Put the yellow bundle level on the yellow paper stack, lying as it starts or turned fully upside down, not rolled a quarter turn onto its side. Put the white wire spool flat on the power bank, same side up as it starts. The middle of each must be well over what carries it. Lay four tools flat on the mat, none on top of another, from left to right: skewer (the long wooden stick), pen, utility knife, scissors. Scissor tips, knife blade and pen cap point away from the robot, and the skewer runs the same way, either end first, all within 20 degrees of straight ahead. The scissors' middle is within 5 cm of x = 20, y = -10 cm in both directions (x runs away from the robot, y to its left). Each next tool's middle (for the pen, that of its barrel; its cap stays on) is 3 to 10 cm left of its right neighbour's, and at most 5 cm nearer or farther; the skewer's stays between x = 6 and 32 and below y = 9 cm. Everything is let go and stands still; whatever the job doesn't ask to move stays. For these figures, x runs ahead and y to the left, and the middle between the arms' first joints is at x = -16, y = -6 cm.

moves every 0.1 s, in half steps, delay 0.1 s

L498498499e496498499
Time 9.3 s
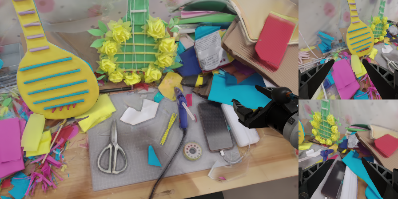C567 R569666328463559571589500546082e585651205 L401663296519556581598499478083e446654196

L494494500499502504500e487494493
L487488501498502508500e475488485
L482482499497504512500e462480478
L479476501496508515500e451472473
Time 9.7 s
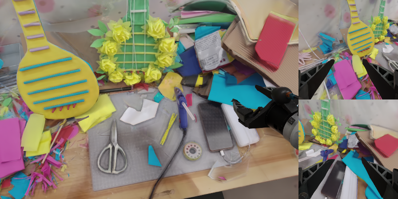C567 R569666328463559571589500546082e585651205 L400661296518557580597502477083e443652194

L479472503495510517500e442462470
L482470508495510519500e434452468
L487470511493512521500e427442469
L495470513491516520500e422430474
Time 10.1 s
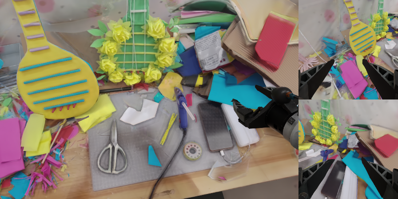C567 R569666328463559571589500546082e585651205 L396654298516560578595513471083e431644189

L503470519488518522500e419420479
L512476524486520521500e419408487
L524482527485522519500e420400496
L534492527483522516500e426394508
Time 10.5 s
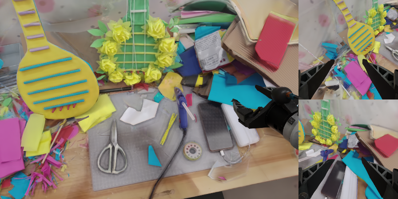C567 R569666328463559571589500546082e585651205 L398647303517567572588523458083e415628186

L542504528481522516500e432390522
L553516526478522515500e439388536
L560526524476524514500e448388550
L567536519476524512500e457392563
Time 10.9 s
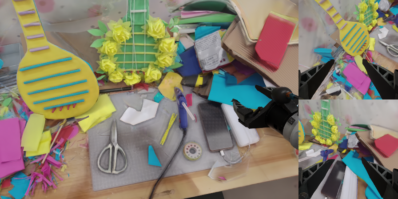C567 R569666328463559571589500546082e585651205 L407647309520577560578525442083e402606191

L569546514474522512500e469398573
L573556504472520511500e478406583
L573562498473518509500e489416590
L573568490473518509500e498426595
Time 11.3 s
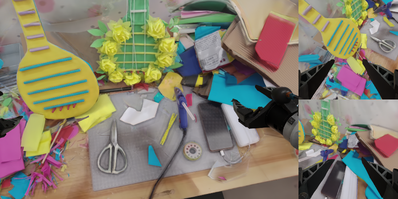C567 R569666328463559571589500546082e585651205 L422656312522587544567519429083e396587206

L566566484475516510500e506436595
L563564481475514510500e513448594
L558564474475514510500e520458590
L551560472479512509500e522468582
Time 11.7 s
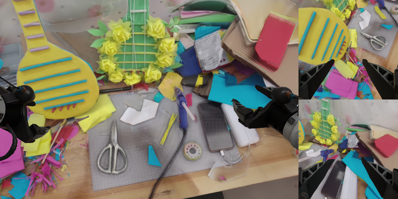C567 R569666328463559571589500546082e585651205 L435668309520595526559509420083e397574224

L542554472482510508500e523476570
L536546472483508508500e523484562
L527538476488508507500e520490551
L520528480491506504500e516494535
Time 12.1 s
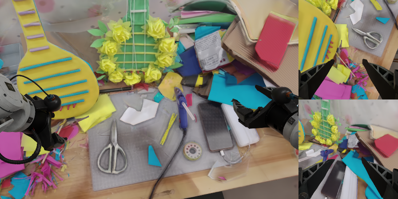C567 R569666328463559571589500546082e585651205 L443678305516598513554503416083e401570237

L511518488493502502500e509496521
L505508495e504500509
hold
hold
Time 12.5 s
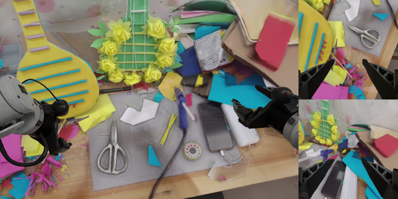C567 R569666328463559571589500546082e585651205 L446681302515599509552500415083e403569241

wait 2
L518502503501496498500
L536506505501492498500
L581512506501484498486
L616518507502476499486
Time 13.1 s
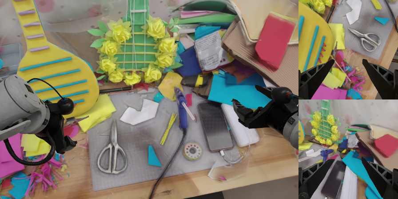C567 R569666328463559571589500546082e585651205 L451681304514598511558501419080e404570245

L640522503501476496481e548518587
L644524502499474496488e569508601
L641522507501474498483
L643522506501474496488
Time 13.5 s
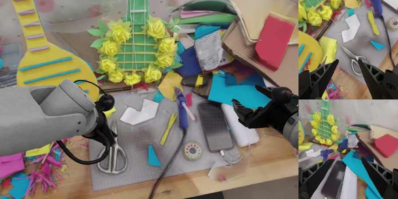C567 R569666328463559571589500546082e585651205 L477685307513598516575501434057e415574261

L643524506501474496482e616508594
L643524506501474496487e635502586
L626530514504476501484
L620540517504476501489
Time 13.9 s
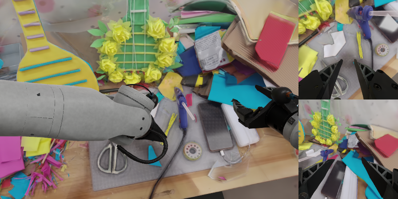C567 R569666328463559571589500546082e585651205 L505689310511597521588500452035e436577278

L579546506501488498494e595524533
L541544502e568502518
L504522509
L500504506
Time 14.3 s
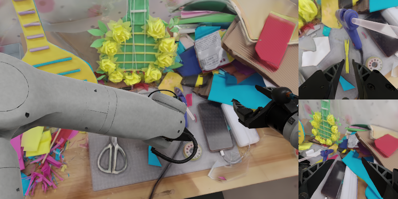C567 R569666328463559571589500546082e585651205 L519697312511597522591499459027e452582284

hold
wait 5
L501510504500498500500
L500520506
L501532504e538498506
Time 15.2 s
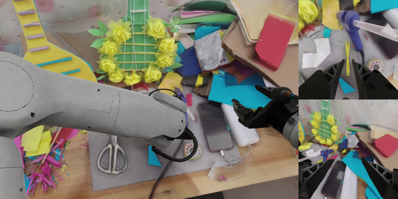C567 R569666328463559571589500546082e585651205 L519698313510597523591500460027e454582285

L503540503498498501500e548496506
L500526508
L501516504
L501510498500500500494e520492501
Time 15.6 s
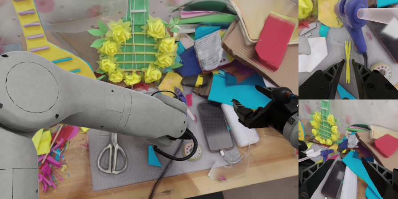C567 R569666328463559571589500546082e585651205 L519704314509597523592500461027e460582285

L501506498500502500494e518488501
L499500502502502501488
L499500502500500500488
L498500499500500500490
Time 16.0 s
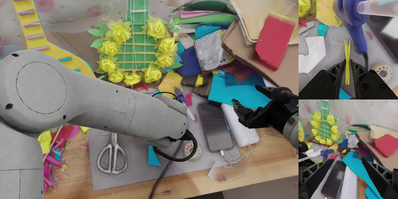C567 R569666328463559571589500546082e585651205 L519705314510597523592500460015e462581285

L498500499500500500495
hold
hold
hold
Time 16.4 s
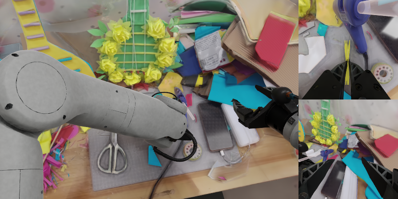C567 R569666328463559571589500546082e585651205 L519705314510597523592500460006e462581285

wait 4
L500500500500500500508
L498484499
L496466501
L470464511e496446491
L444470518e488442489
L399482532
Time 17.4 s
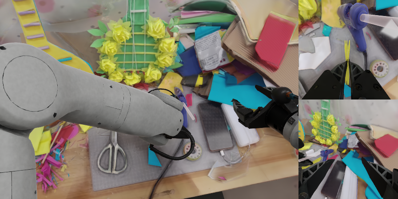C567 R569666328463559571589500546082e585651205 L515700314511597522592499460006e460575284

L375492536
L360498538
L362498537500500500500
L366498538e450482479
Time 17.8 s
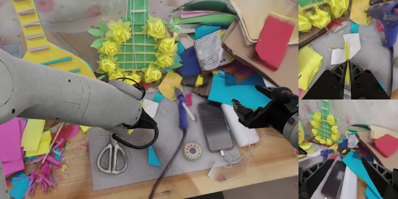C567 R569666328463559571589500546082e585651205 L491699321511597522591499459006e449569281

L368498538e456486480
L406508527
L440518517
L476526504
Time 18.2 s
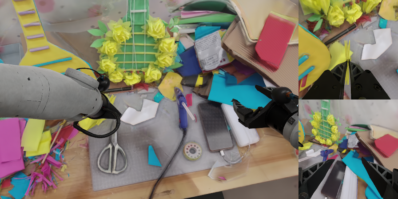C567 R569666328463559571589500546082e585651205 L470700327510597523591500459006e441567278

L492528500
L502518499
L502508499
hold
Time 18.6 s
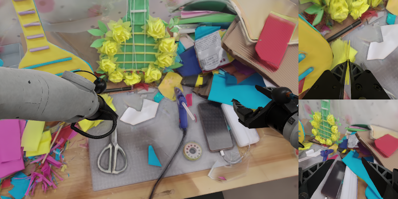C567 R569666328463559571589500546082e585651205 L467703327510597522591500459006e440570278

hold
L500502500500500500514
L500502500500500500510
hold
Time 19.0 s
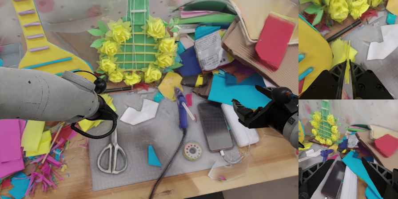C567 R569666328463559571589500546082e585651205 L468703327510597522591500459014e440570278

hold
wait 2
L499484496
L498468491
L502450469
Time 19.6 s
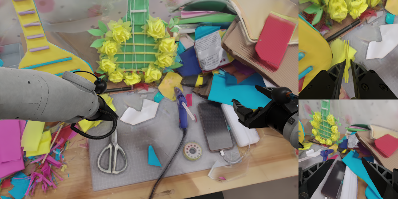C567 R569666328463559571589500546082e585651205 L468702326511597522591499459017e440569278

L505442448
L520454414500482500507
L528468392499464502507
L538486376496454499513
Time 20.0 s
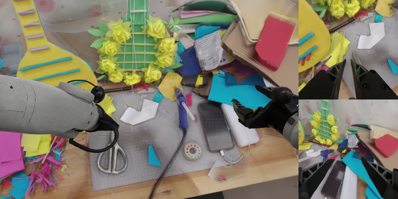C567 R569666328463559571589500546082e585651205 L470694313507597524595501469020e437560273

L537496380496448499510
L530508409496460499510
L523518436494476498505
L512524468496488499500e485542509
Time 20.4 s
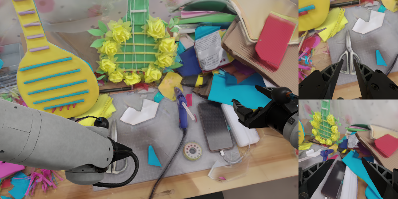C567 R569666328463559571589500546082e585651205 L476693293500597524600500500034e435561273

L509530482e487542509
L504520493
L501506496
hold
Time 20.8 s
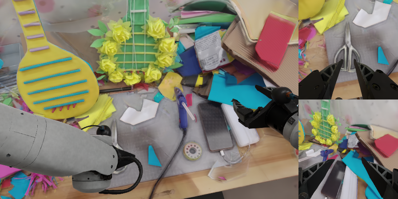C567 R569666328463559571589500546082e585651205 L477698290500598522600500503035e433567274

hold
L499510502
L499520504501502502500
L500530506
L501536504
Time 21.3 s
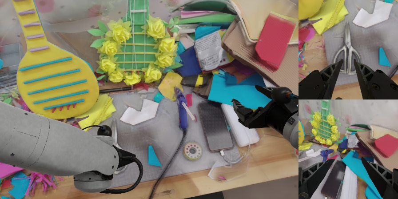C567 R569666328463559571589500546082e585651205 L477700291499597523600500503035e434569275

L499530502
L500520500
L500510500498500499465
L500504500500502500465
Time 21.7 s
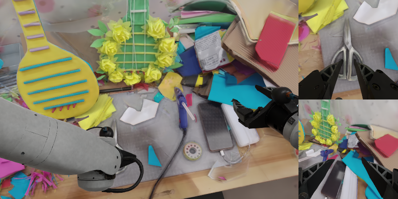C567 R569666328463559571589500546082e585651205 L477705292499597523600501503029e436573277

L498500499500500500479
L499500498500500500479
L501502498500500500479
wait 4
L501482498
L502464501
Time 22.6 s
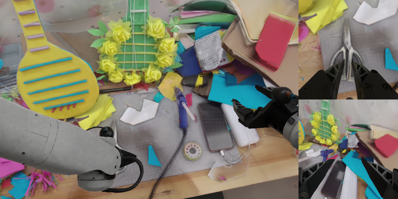C567 R569666328463559571589500546082e585651205 L477705292499597523600501502022e436573277

L523456514
L544458528
L584474544
L609490559
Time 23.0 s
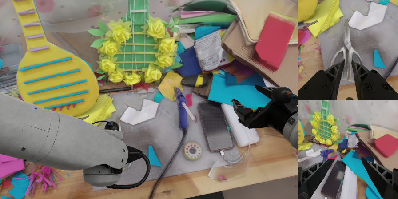C567 R569666328463559571589500546082e585651205 L483698294498598522600501503022e439570277

L629498560501504498490
L631502554e573550531
L612504547502504499490e560550522
L590510534501502498480
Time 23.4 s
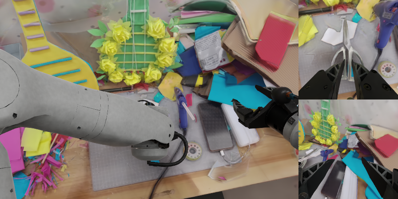C567 R569666328463559571589500546082e585651205 L506697307499597523600501501021e452576283

L551522517500502500481
L527530509500500500481
L508522500
L504506499
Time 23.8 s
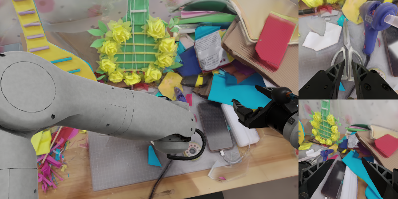C567 R569666328463559571589500546082e585651205 L516702310499597523600501501021e460583285

L500500500
hold
L502510501500506500490
L504520501500510500490
L501518498
